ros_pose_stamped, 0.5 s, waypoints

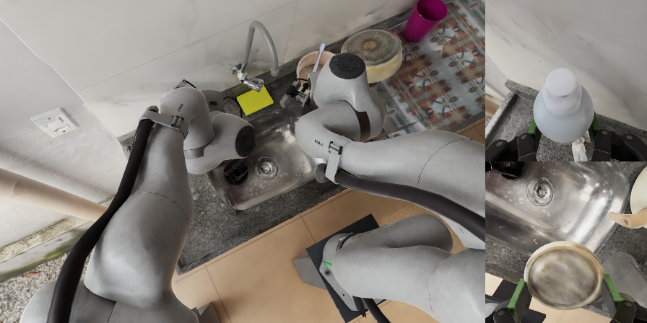R 355 -366 173, -2 -1 -100, 51 -86 -1, 86. L 583 -25 201, 71 32 -63, 40 -91 -1, 56. Camera 124 -13 1104, 25 -13 -96, -45 -89 0
right_pose: {position: {x: 0.3551, y: -0.3658, z: 0.1727}, orientation: {x: 0.964, y: 0.267, z: -0.012, w: 0.001}}
right_gripper: {position: 0.0863}
left_pose: {position: {x: 0.5830, y: -0.0254, z: 0.2010}, orientation: {x: -0.884, y: -0.185, z: -0.419, w: 0.093}}
left_gripper: {position: 0.0558}

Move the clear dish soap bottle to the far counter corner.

right_pose: {position: {x: 0.3674, y: -0.3562, z: 0.0041}, orientation: {x: 0.940, y: 0.342, z: -0.005, w: 0.002}}
right_gripper: {position: 0.0465}
left_pose: {position: {x: 0.5754, y: 0.0881, z: 0.2007}, orientation: {x: -0.879, y: -0.223, z: -0.409, w: 0.103}}
left_gripper: {position: 0.0168}
